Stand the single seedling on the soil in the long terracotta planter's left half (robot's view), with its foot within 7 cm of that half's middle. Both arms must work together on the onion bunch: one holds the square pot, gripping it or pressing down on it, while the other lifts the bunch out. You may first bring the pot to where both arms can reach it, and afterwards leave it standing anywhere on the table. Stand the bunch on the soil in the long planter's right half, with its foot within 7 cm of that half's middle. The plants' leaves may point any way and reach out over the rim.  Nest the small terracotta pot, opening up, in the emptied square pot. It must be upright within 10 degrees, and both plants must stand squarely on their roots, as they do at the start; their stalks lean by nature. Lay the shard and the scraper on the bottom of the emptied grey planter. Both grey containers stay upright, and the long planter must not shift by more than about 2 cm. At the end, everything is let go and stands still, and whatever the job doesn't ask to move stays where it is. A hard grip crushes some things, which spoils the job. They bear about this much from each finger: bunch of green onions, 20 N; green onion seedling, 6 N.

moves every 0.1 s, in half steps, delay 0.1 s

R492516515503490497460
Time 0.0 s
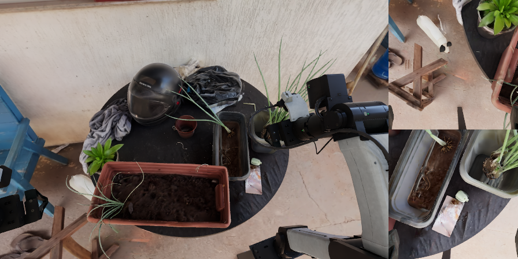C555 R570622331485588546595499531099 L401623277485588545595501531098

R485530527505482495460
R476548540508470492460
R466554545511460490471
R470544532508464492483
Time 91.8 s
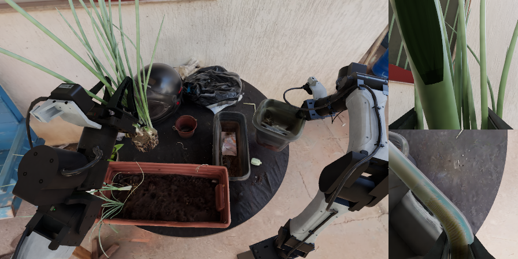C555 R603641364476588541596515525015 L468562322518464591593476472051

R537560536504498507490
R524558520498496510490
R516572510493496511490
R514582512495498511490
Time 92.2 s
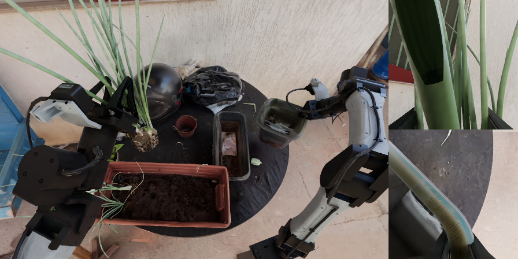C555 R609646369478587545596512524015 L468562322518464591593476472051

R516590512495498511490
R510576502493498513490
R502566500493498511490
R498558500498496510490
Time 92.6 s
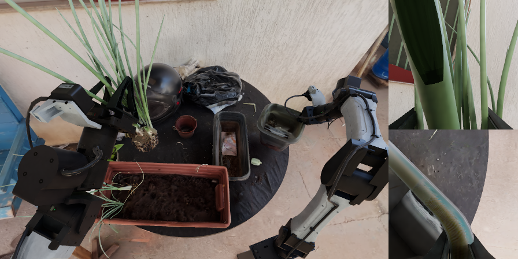C555 R612657371478587545597513523015 L468562322518464591593476472051

R498558500498496510490
R495552495495496511490
R495544497495496511490
R495542497495496511490
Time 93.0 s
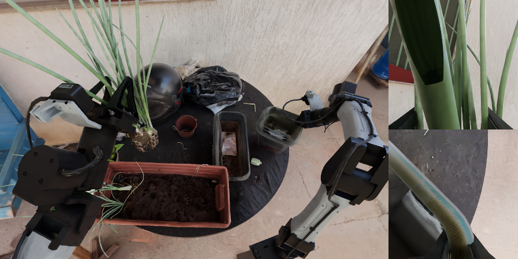C555 R613663372479587545597512522015 L468562322518464591593476472051

R493542496495496511490
R493542494495496511490
R493542494495496511490
R493542494495496511490
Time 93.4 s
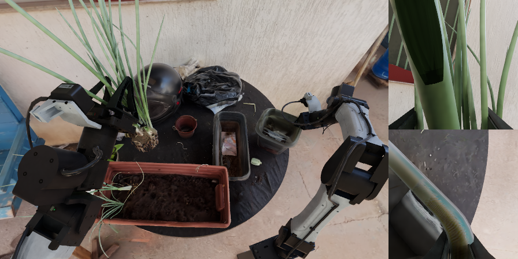C555 R613666372479587545597512522015 L468562322518464591593476472051

R493538494495496511490
R491532494495494511490
R493526494498494510490
R493524496498496510490
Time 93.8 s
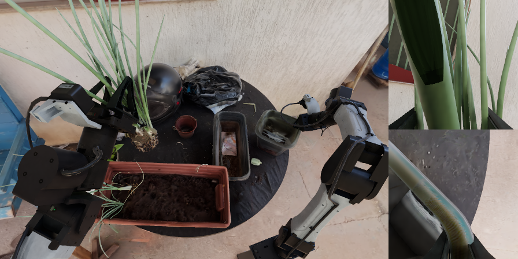C555 R613668372478587544597513522015 L468562322518464591593476472051

R491522494498496510490
R491520494498496510490
R493518496498496510490
R494512499499496506490
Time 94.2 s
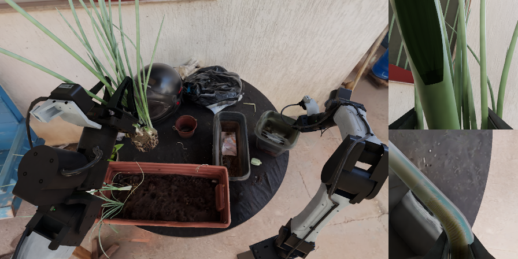C555 R613669372477587544596514522015 L468562322518464591593476472051

R496506499
hold
hold
R499502498498500501528
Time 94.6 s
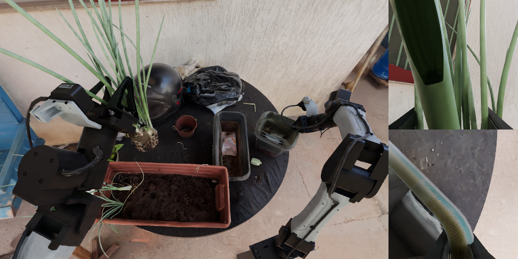C555 R613671372474586544596517524015 L468562322518464591593476472051

R499502498498500501528
R500500498498500500520
R504502499
R506502499
